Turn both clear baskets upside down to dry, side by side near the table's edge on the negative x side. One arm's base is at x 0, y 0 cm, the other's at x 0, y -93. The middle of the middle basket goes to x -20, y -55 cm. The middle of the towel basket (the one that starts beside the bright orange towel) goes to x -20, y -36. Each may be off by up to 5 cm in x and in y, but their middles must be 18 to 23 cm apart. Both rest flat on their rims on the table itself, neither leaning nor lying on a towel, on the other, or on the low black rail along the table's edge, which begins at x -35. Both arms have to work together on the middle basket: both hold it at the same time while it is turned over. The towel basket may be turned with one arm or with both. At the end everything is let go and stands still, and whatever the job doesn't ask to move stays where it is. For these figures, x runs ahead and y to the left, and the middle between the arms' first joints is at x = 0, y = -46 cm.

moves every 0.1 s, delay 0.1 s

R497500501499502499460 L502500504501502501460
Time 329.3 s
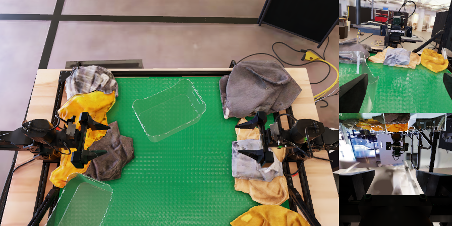C565 R552710319400502502498493400080 L449709318600501499500487401080

R493500502499504498460 L504500509503504502460
R485499506497508494472 L509501519507508505473
R478499508495512491492 L513501527510512508492
R470500511494517489500 L518501536513517511500
R465502512493520487500 L521503543515520513500
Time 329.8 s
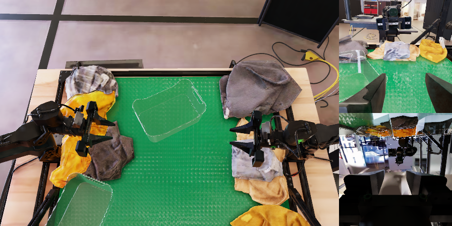C565 R545710322402513514484490402040 L453709327599511487488496401041

R463502513492521486500 L522503547516521513500
R463504513492521485500 L522505547515520513500
R463505513492521485500 L522506548516520513500
R464505512493521485500 L522507548516521513500
R464507512493521485500 L521509548516521514500
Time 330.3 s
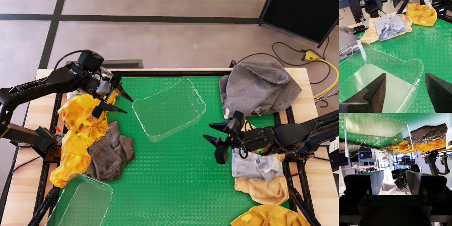C565 R526713328420541544448488416040 L465713351583540461453513413041

R465509513493521485500 L521511548516520514500
R468514512492521486500 L520514545516520514500
R470516510492521486500 L519516543516520514500
R478518507493518488500 L513519533514517512500
R486518505495516489500 L509520524512514510500
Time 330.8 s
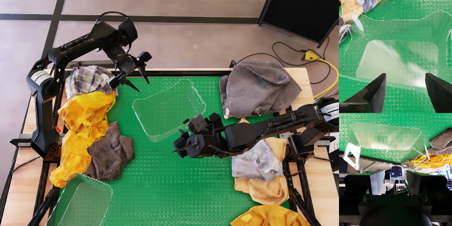C565 R509720334456566561417497444040 L475721375551570451420519443041

R494515502497511492500 L505517512508510507500
R498509501498507496500 L502512505505507505500
R500505500499502499500 L500506501501503502500
L500502500
hold
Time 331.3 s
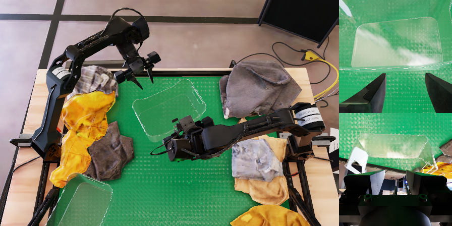C565 R508725335468570563412502453040 L477726378541577451413517453041

hold
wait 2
R501508501 L503508502
R501517502 L507517504
R500530505 L514530505
R499538507 L518537506
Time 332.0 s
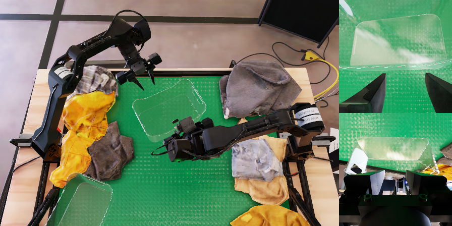C565 R508729335467570563412501453040 L479731379541577451413517454041

R498538511 L519536501
R496531513 L518531496
R495518512 L513520493
R495510509 L507512493
R497503504 L503503496
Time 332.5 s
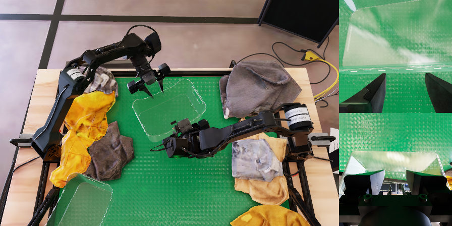C565 R507744341468570563412502453040 L486745378541577451413517454041

R499502501
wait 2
R500500500 L500500501
L500500500
L501500500
R500500501 L501500499
R499500502 L501500498
R499500503 L501501498
R498500503 L502500496
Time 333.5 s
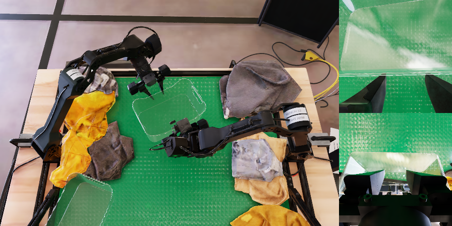C565 R506744341467571563412502453040 L487746377541577452413517453040

R498500504 L502500495
R501494505501499500500 L503494494500498499500
R503487505503497500500 L504489493499497498500
R506483506505495499500 L505484492499496496500
R506478507506494500500 L505480492499495494500
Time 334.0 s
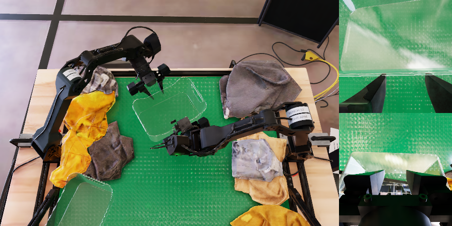C565 R508743341467571562414504449041 L486744377543578455415518450040

R508476508508493500500 L507478490499494493500
R509475507509493500500 L508477490499494492500
R511474506510492500500 L509475489499494491500
R511473506510491500500 L509474489499494490500
R512473506511491500500 L510474488500495490500
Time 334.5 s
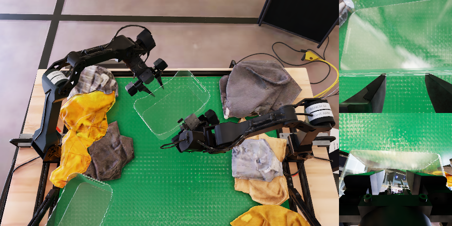C565 R513732344459563566422514439041 L488734376556574463425527440041

R512473504512491500500 L511473487501495489500
R513474503512491500500 L512474486502496489500
R513475502512490500500 L511474486502496488500
R513477501512490500500 L512475485503497488500
R513478499512491500500 L512477485504497488500
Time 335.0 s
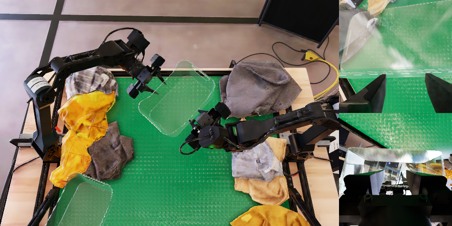C565 R520720345449550570434529431041 L491723373571565474438541433041

R513481498512491500500 L512478483504498488500
R513482497512491499500 L512478482505499488500
R513484497512491499500 L512480482506500488500
R512484495513491499500 L512481482506500488500
R512486494513491499500 L511483481507501488500
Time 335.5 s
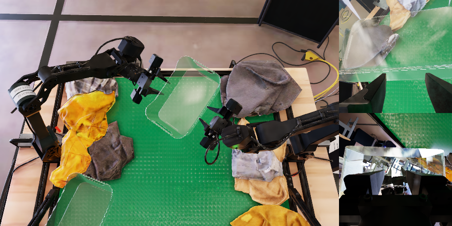C565 R528712343438536570446546429041 L496715368584553485452557433041

R512486493513491499500 L511484480507501488500
R506492496508494499500 L508489485504502492500
R501496499503498500500 L504495490501503496500
R499498500 L503497493500503499500
L503497493
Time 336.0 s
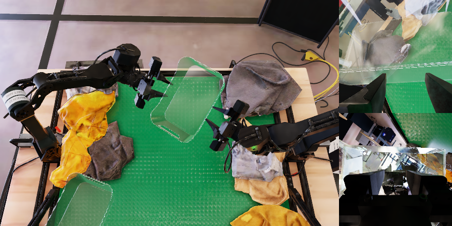C565 R531708341432527568454557432041 L498711365589544490460567437041

L503497493500503499500
L503497492500503498500
L503497493
L503497493
L503497493
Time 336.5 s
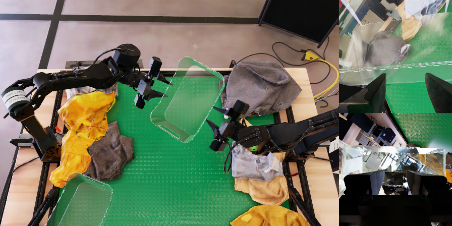C565 R531708341432527568454557432041 L498711365590543490460567437041

L503497493
L503497493
L503497493
R503496497504497500500 L505494488503503496500
R506493493508494499500 L507491483505502493500
R507492493509494499500 L507490482506502492500
R506492493509494499500 L506492482506503492500
R505494492509493498500 L506492481506504491500
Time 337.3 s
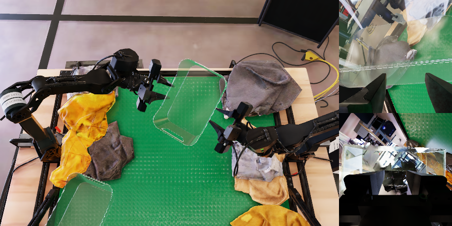C565 R534705339427521565460564435041 L500708360593536492466575443041

R505493492509493499500 L506492481506503491500
R505494491509493499500 L506493480506503492500
R505494490510493498500 L506493479507504492500
R505494490510493498500 L505494479507504492500
R504496494506496499500 L503496483505504495500
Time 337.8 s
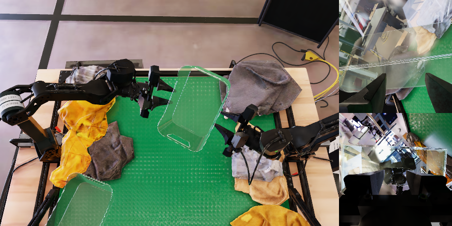C565 R537703335421514560469575441041 L502705355597525494475584452041

R504496494506496499500 L503495483505504495500
R504496491507494499500 L503497482506505494500
R504496489509493498500 L504496479507505493500
R502496492507495499500 L504496483506504495500
R502496492507495499500 L503497483506504495500
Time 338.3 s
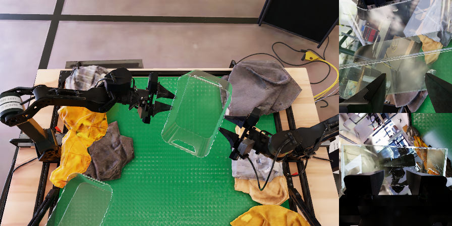C565 R539701330416509553476583449041 L503703348598516491482591462040

R503496490508494499500 L503497481506504495500
R504496489509494498500 L503498479507504495500
R503496491507495499500 L503498482507504495500
R503497490507494499500 L502499482507505496500
R503497489508494498500 L502498481507505496500
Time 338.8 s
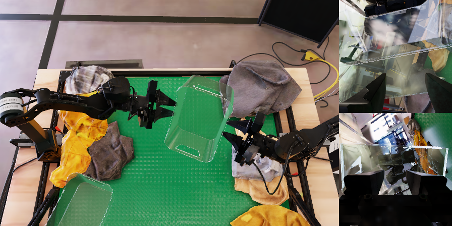C565 R540700325411504546483589458041 L504701341599508488489596473040

R503497489508494499500 L503499480507504496500
R503497490508494499500 L503500482507504496500
R502498490508494499500 L503500482507504496500
R502498489508494498500 L502501483507504497500
R503497488508494498500 L502500481508505497500
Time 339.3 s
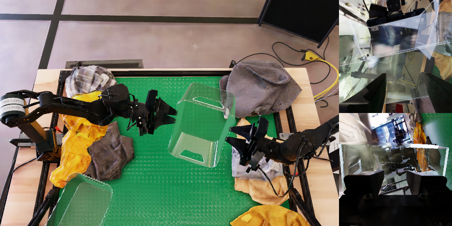C565 R542699320407501536489595469041 L505700333598503482494599486040

R503497488508494499500 L503500482508504497500
R502498489508494499500 L503501482508504498500
R502499489508495498500 L503501483508504498500
R502499488508495498500 L502501483508504498500
R502498488508494499500 L502501482508504498500
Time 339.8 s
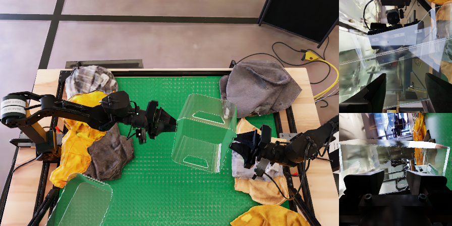C565 R543699313403500526495598482041 L506700325597501476499600500040

R502499493505496499500 L502500488505503498500
R502499494505497499500 L502501489505502499500
R501499490506496499500 L503501488506503499500
R500499488508495499500 L504500485508503499500
R501498489508494499500 L505500484509503499500
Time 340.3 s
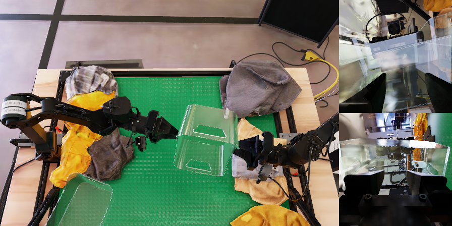C565 R544699309402500518499600493041 L506700318595501470502599511040

R501499493505496499500 L503502489505502499500
R502499494505497499500 L502502489505502499500
R503499491506497499500 L501503487507503500500
R503499489508496498500 L502503485509503500500
R502499489508495498500 L503502485508503500500
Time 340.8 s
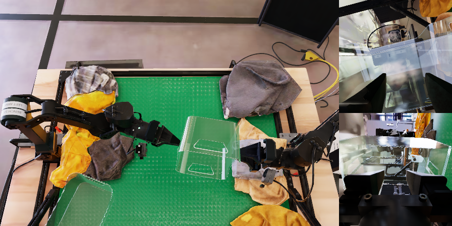C565 R545700303400501509502600505041 L507700311594504465505597523040

R500498493505496499500 L504501490505502500500
R499499493505496499500 L505501490505502500500
R500500491507496498500 L504501488507502500500
R503499489507496498500 L502503486509503500500
R504499489508496498500 L501504487509502500500
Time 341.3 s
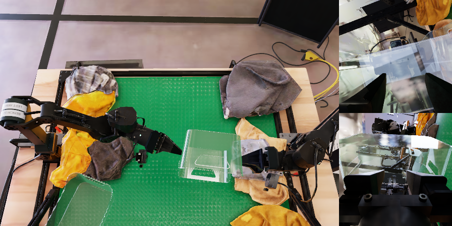C565 R546700298400504500504599516041 L508701304591507460508594534040

R503499489508495498500 L502504487509502501500
R500501488508494498500 L505502486509502501500
R498501488508494498500 L506502486510503501500
R498501489508495498500 L506501487509503500500
R500501489508495497500 L505501489509502500500
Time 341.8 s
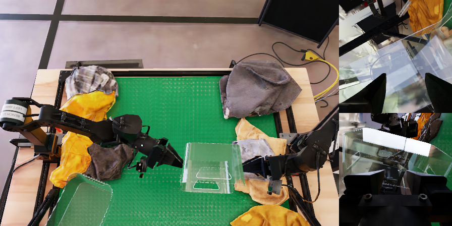C565 R547700292401507491505595530040 L508703296588516455509587548040

R502502489509496497500 L505502490510501501500
R503502489509496497500 L504502490510501501500
R502503491508496497500 L504502491509500500500
R501503491508496497500 L504503491509500501500
R500504490509495497500 L505503489510501501500
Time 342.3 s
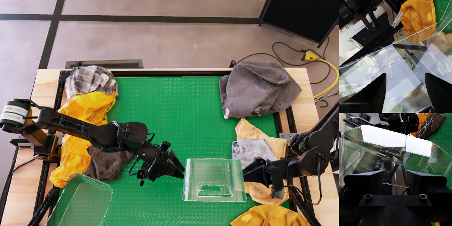C565 R548702286402515485506590544040 L509705289585525454510579561040

R500504489510495496500 L505503488511502501500
R499503492508496497500 L505502492508501501500
R499503492508496497500 L505502493509500502500
R500504491510496496500 L506502491510501502500
R501504490511495496500 L506502490512501501500
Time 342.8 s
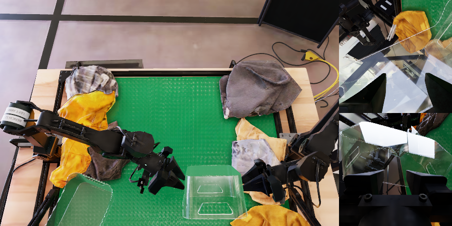C565 R548704280406525477507580559040 L510708282581538455511566574040

R500503494507497497500 L505501495508500500500
R500504494508497497500 L505500495508500500500
R500506493510497496500 L505502492510501501500
R500507492511496495500 L505504491513500502500
R499508492511495494500 L505504491513500502500
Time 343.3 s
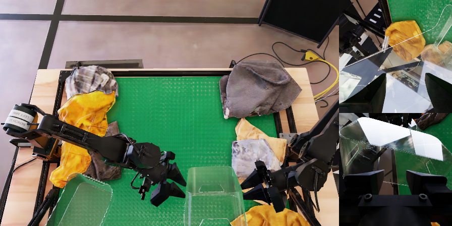C565 R549707276410534475507570571040 L510712278578547459511554583040

R499509492512495494500 L506504491513501503500
R499509494512496494500 L506504492512501502500
R498509495511496494500 L505504492512500502500
R497510496511496494500 L505506493512500503500
R497510497511497494500 L505504493511500503500
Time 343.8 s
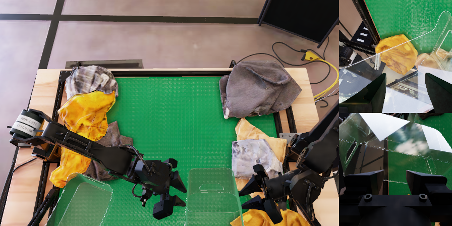C565 R550714270418552474506552585040 L510718273572563471510533594040

R497510498511497494500 L505506495511500503500
R497511498511497494500 L505507494511500503500
R497512499510497494500 L505506494511501503500
R497512500510498493500 L505507496511500503500
R496513501510498493500 L505507497510499503500
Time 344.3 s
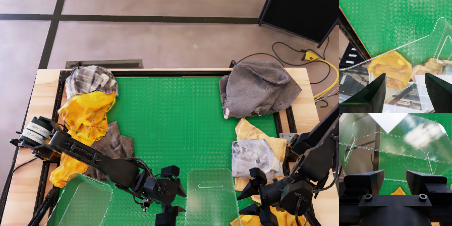C565 R550720268427564478504537593040 L510724270565574482509516598040

R495513501510498493500 L505508497510499503500
R496507502506499496500 L505502498506500501500
R496506503506500497500 L505501498506500501500
R496508503507500496500 L505504498506499502500
R496510504508499495500 L505506498507498502500
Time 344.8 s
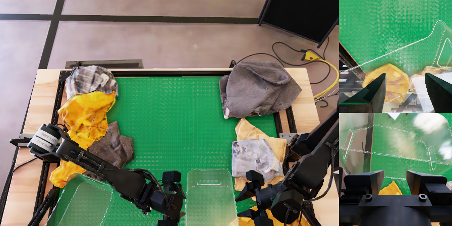C565 R550725267436575482502525597040 L510729269560580493509502600040

R496509505507500496500 L505505500506498502500
R497510506507501496500 L505505501505498502500
R496509506506501496500 L504507503505498502500
R496509507506501497500 L504509504506498502500
R497510508507501497500 L504509504505498502500
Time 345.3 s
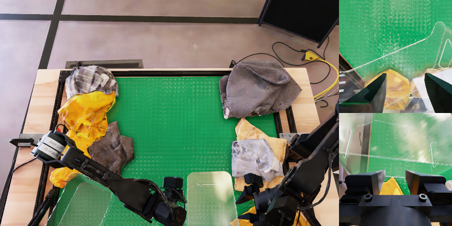C565 R551728266443581484499519598038 L511731267557582500509493599039

R492512514510504498500 L504510504505498503500
R494506509506502499500 L505505502503499501500
R495501505503502500500 L506502500502499500500
R494502504503502499500 L505503501502499500500
R494502504503502499500 L505504501502499500500
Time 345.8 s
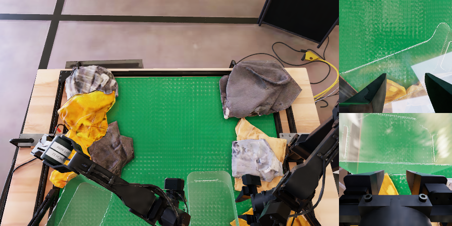C565 R552733267449586491498509600041 L511735268553585508508486599040

R494502506503502500500 L505505502502498500500
R494502506504501500500 L504506502503498501500
R494502506504501500500 L504505502503498501500
R494501505503502500500 L508500502
R497502503502501499500 L510497502501498498500
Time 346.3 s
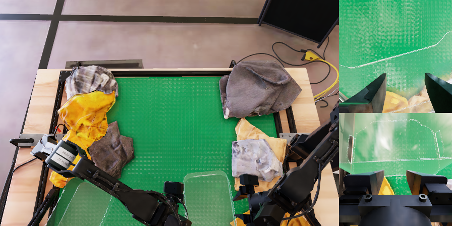C565 R551736269452588496498504600041 L510740268548587513507481598040

R495502503503501499500 L507499501502498499500
R494501502503500500500 L507499500
R494501503502500500500 L506499499502499498500
R495500503502501500500 L505499499
R494497502 L505498500
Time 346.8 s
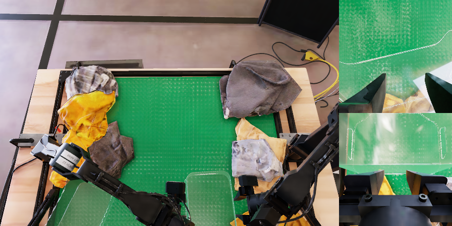C565 R552739269458591498496500600041 L511741268548586518505477597040

R494495502500502503500 L505497500
R494496502500502503500 L505497500
R494496502500502503500 L505497500
R494495502500501503500 L505497500
R494496502 L505497500
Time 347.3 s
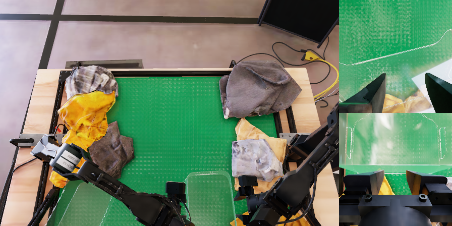C565 R552739269458591499496500600041 L512741268548586518505477597040

R494496502 L505496500
R495496502 L505497500
R494496502500502502500 L505496500
R494496502500502502500 L505496500
R494496502500502503500 L505497500
R494496502500501503500 L505497500
R494496502500502503500 L505497500
R494498502501502503500 L504499499
R494500502 L504501499
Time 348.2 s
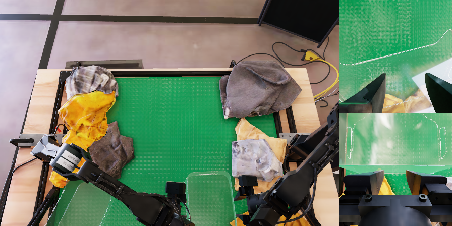C565 R552739269458591499496500600041 L512741268548586518505477597040

R495501502 L505502500
R500500500500500500500 L500500500500500500500
R500500500 L500500500
R498498500 L501500499
R499499501 L500499500
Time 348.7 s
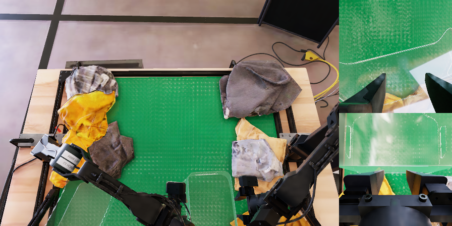C565 R553740269458591499496499600041 L512741268549585518505476597041

R499497501 L499499501
R500498501 L499499500
hold
hold
hold
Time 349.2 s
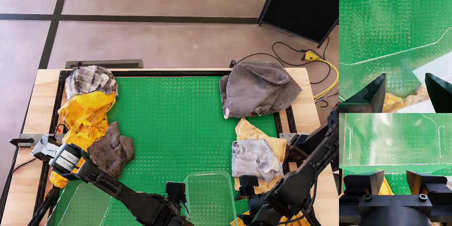C565 R553740269457590500497499600041 L512741268549585518505477597041

hold
hold
R498500500 L502500501
L502501501
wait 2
R494499500 L507499500
R493499499 L507500499
R494495500 L504496500
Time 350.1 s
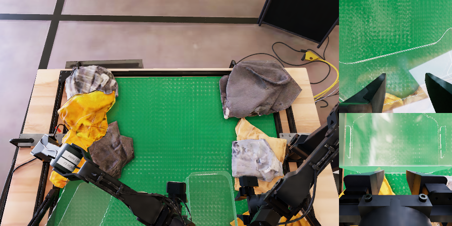C565 R553741269459591499496499600041 L512741268548586518505477597041

R493489500 L502493501
R490490501500502502500 L498493501500501499500
R489492501500502502500 L497493503500502498500
R489494501500502502500 L497494503
R491496500 L500495501
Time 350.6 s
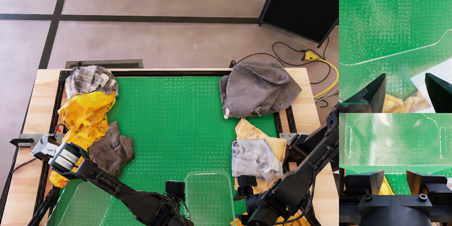C565 R551738269459591500498499600041 L510740269547586517507477597041

R491497500 L500496502499501499500
R491497501500502502500 L500496502
R490497500500503502500 L499497502
R490497501500502502500 L499497502500501498500
R491497501 L500497502
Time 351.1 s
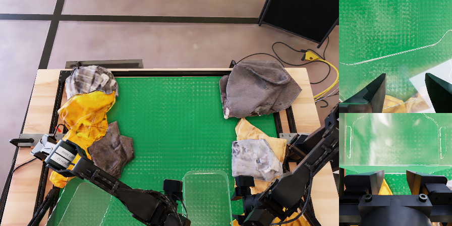C565 R549738269460591501500499600041 L508740270547587516509477597041

R492499501 L501497502
R492500500500502502500 L501498501
R492500500 L500499501
R491499501500502502500 L500499502500501498500
R491499501 L500498501
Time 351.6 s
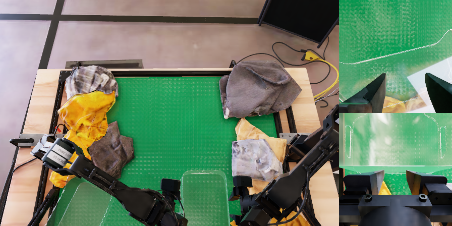C565 R547739269460591501501499600041 L507741270548587516509477597041

R492498501 L502497501
R494499500 L503499500
R494500500 L504500501
R495502500 L503502501
R495500500 L503501501
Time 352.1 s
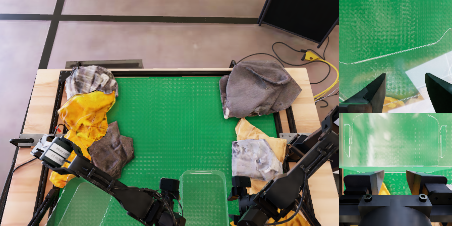C565 R547741269460592502501498600041 L506741270549586515510477597041

R495498501 L503501501
R495497501500502503500 L503501500
R495497500500502503500 L503500501
R495497501 L503500501
R495496500 L503501501
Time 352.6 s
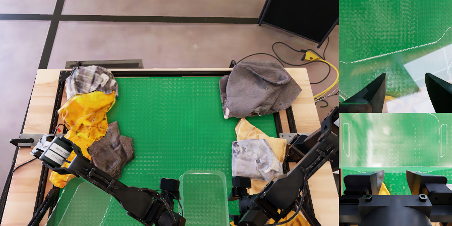C565 R547742269460592502501498600041 L507741270549586515510477597041

R495497500 L503500501
R495496500 L502500500
R495496501 L503500501
R494496500 L503500501
R494496500 L502501501
R495496501 L503500500
R495496501 L502500500
R497496500 L499499500
R498496500 L497498501
R502494501 L492492501
R507494501 L489485500
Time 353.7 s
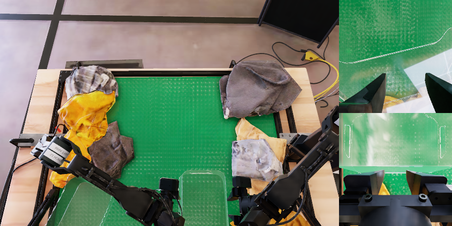C565 R546740269456590503502498600041 L506740271550585515509477597041

R512490500499502500500 L483476497496497501500
R515488499498503499500 L478473496494494504500
R513482499493512500500 L472471493490490507516
R512479499489520500500 L468471492488486509516
R510476499483534500500 L462476489486482511510
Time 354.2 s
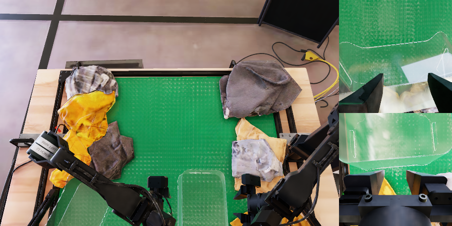C565 R551733270455589503515504599041 L497727269545589512500487599050

R507476499479544500500 L460479489485479512500
R504476498475551501500 L457486488485478513500
R502475497473553501500 L456488487485477514500
R498475497472555501500 L454494487486477514500
R496476497472555500500 L454498487487477515500
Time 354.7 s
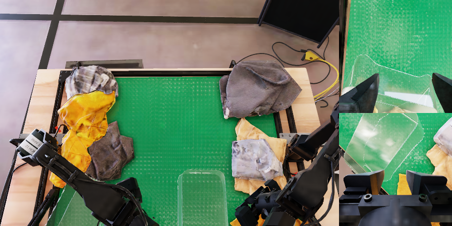C565 R553720269455589503579538549041 L476717263523597502463507592056

R492477496473555500500 L454503488489477516500
R489479495473555500500 L454505488490477516500
R486484494472555500500 L454509489491477517500
R483488494472554500500 L456513489492477518500
R482493494473554500500 L463515492494477518500
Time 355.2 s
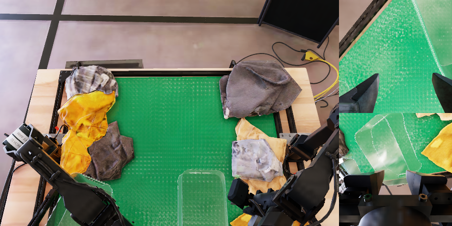C565 R547710267456590503575538446041 L454718257499599489427507568056

R483497494473554500500 L468516494494477517500
R487501495477545499500 L476516496496482515500
R490502496481537499500 L482514497497485513500
R494501496487524499500 L489510499499491508500
R496501497492516500500 L493508500499494506500
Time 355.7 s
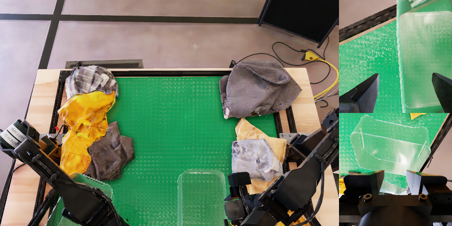C565 R539709265458591502505504400041 L441726255479595478408489538056

R499501498496507500500 L497503500500497503500
L498502501
hold
R501501498
R501501498
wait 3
L498510500
L497518500
